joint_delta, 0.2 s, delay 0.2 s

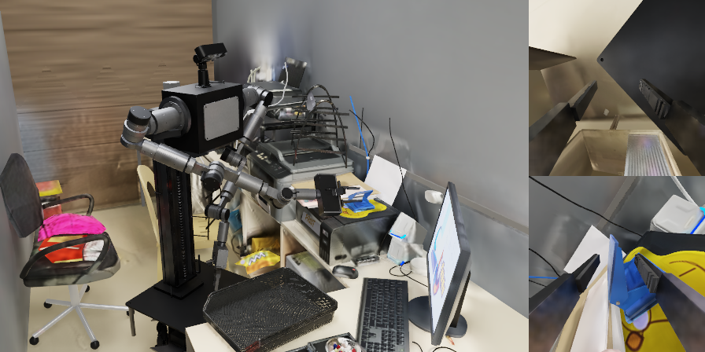R joints 150 -121 -92 0 117 24 -86, 601 202 235, 60 79 -14, 44 -47 -76, 46. L joints -78 -126 146 -26 35 38 55, 116 -114 -184, 3 -31 -95, -70 67 -24, 56. Camera 1286 -1482 964, -52 78 -34, 83 56 0

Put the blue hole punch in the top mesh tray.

R500500500500500500500456 L500500500500500500500499
